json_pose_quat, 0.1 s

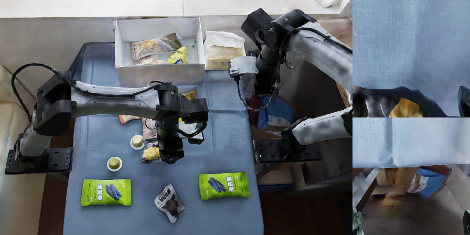R 178 -290 138, 1 0 -100, 100 0 1, 94. L 7 -16 49, -24 2 -97, -96 -13 24, 85. Camera -225 -27 860, 38 -2 -92, -4 -100 0
{"right": {"position": [0.178, -0.290, 0.138], "rotation": [0.005, 0.706, 0.708, 0.002], "gripper": 0.094}, "left": {"position": [0.007, -0.016, 0.049], "rotation": [0.074, 0.745, -0.656, -0.096], "gripper": 0.085}}

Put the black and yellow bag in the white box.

{"right": {"position": [0.177, -0.291, 0.134], "rotation": [0.004, 0.707, 0.707, -0.007]}, "left": {"position": [0.011, -0.023, 0.068], "rotation": [0.079, 0.748, -0.656, -0.067], "gripper": 0.083}}
